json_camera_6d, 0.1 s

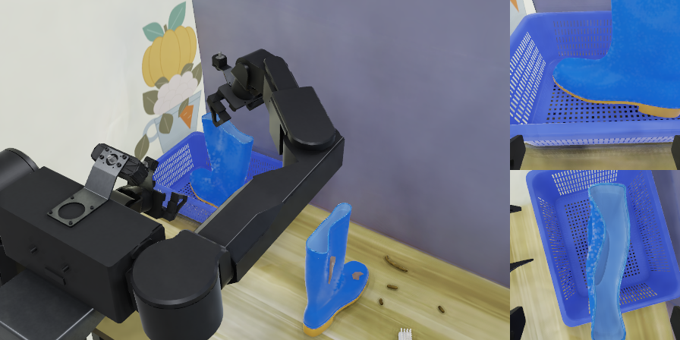R -50 -130 1507, -29 52 81, 74 -41 53, 99. L -215 54 1606, 52 -17 84, 83 35 -44, 99. Camera 1128, 0 -80 -60
{"right": {"position": [-0.050, -0.130, 1.507], "rotation": [-0.609, -0.749, 0.261, 0.738, -0.415, 0.532], "gripper": 0.099}, "left": {"position": [-0.215, 0.054, 1.606], "rotation": [0.219, -0.923, -0.317, 0.828, 0.347, -0.440], "gripper": 0.099}}

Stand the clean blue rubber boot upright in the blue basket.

{"right": {"position": [-0.050, -0.133, 1.505], "rotation": [-0.613, -0.746, 0.258, 0.737, -0.424, 0.527], "gripper": 0.100}, "left": {"position": [-0.215, 0.054, 1.606], "rotation": [0.219, -0.923, -0.317, 0.828, 0.347, -0.440], "gripper": 0.099}}
